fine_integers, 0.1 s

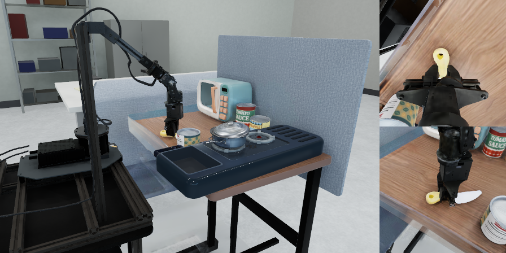R 240 -40 15, 3 -1 -100, 70 71 1, 18. Camera -82 -849 331, 41 86 -32, 90 -43 0
24018,-4016,1476,11863,28751,38,1831

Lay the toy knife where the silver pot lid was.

24134,-3973,2785,11905,28848,43,0
